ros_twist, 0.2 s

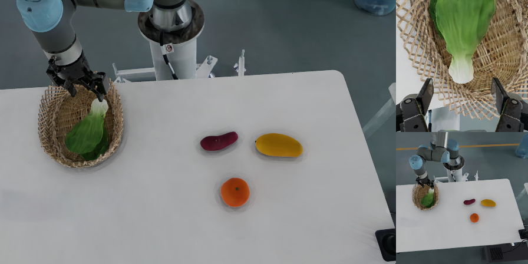R 464 -16 134, 0 0 -100, 19 -98 0, 72. Camera 802 439 864, -43 -18 -89, -39 92 0

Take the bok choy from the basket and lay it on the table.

twist: {linear: {x: 0.001, y: -0.009, z: -0.053}, angular: {x: -0.01, y: 0.02, z: 0.01}}
gripper: {position: 0.072}
